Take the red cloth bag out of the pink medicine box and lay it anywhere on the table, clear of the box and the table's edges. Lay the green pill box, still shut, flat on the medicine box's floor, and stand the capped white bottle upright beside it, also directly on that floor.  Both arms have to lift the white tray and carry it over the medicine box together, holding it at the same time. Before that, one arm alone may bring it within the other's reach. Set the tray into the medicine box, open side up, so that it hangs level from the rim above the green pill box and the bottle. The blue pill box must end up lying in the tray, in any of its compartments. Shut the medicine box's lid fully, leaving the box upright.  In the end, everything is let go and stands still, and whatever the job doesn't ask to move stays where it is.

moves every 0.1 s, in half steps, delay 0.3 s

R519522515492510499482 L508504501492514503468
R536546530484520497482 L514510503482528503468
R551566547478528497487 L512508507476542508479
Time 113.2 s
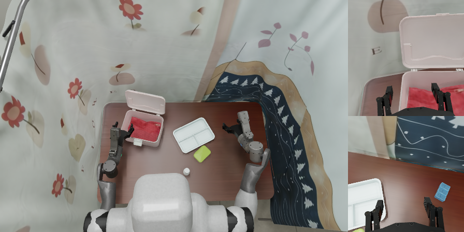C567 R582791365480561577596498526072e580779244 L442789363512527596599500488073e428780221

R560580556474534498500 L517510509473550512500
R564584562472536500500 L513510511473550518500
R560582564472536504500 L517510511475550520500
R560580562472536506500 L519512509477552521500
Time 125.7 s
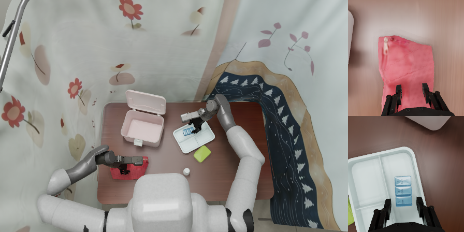C567 R535823369460590487470501596046e586740306 L448820311527596502509499400039e376721267

R543470517 L640484523501478492505
R520488507 L642490523503476492500e588612559
R508498503 L642496521503474490500e600600556
L643504519501476490500
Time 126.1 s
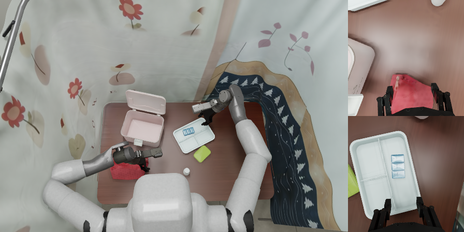C567 R547810376459590488471500596046e589732308 L478813318530595510529501404071e388734283

Re500482506 L642508525501476492500
Re500478506 L641522519501476492500
R510502501 L635536519503474492500e620536534
L627552516502476494500e614520531
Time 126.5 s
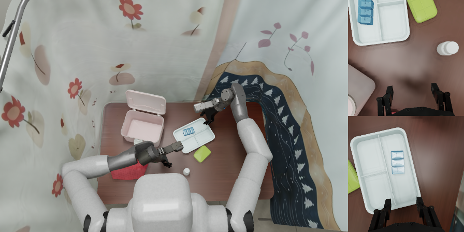C567 R547810376458590488472500596046e589730309 L505814323533593519547501412072e408751293

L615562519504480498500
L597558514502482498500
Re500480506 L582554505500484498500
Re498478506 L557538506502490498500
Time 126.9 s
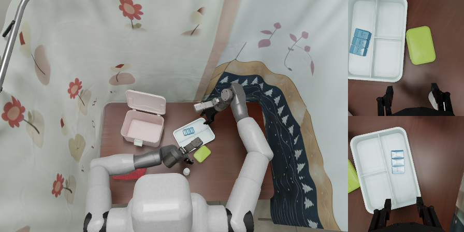C567 R548810376459591488471500596046e589728309 L531822329534590528562501422072e431760297

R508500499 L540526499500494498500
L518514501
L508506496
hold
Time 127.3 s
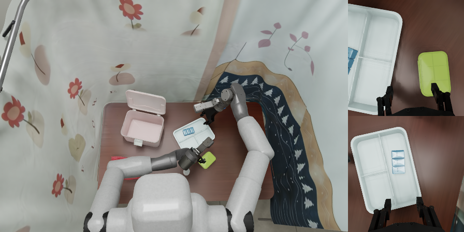C567 R549810376460591488471500596046e589726310 L543830331533589531569500427072e444763296

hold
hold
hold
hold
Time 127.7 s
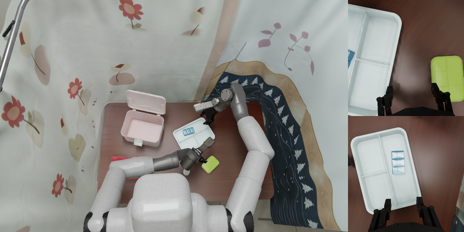C567 R548810376459591488471500596046e589726310 L545831331533589531569500428072e446764296

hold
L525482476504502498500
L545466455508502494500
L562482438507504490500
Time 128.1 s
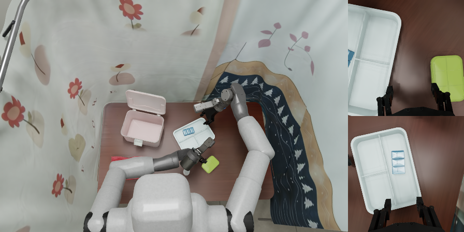C567 R548810376459591488471500596046e589725310 L544831330532589531569500428072e447764295

L560510438509504489500
L543524449506504494500
L526524464
L509514487
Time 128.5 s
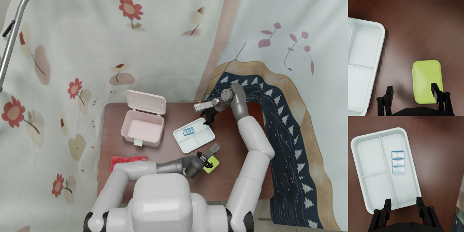C567 R548810376459591488471500596046e589725310 L555828321538585537568501427072e451766293

L504506494
hold
hold
hold
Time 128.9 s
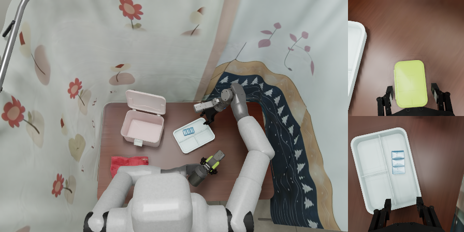C567 R548810376459591488471500596046e589725310 L558831317539584537567500426072e454768290

L500506502502500498500
L498512504
L494512502
L494512502
L498514502
L496512502
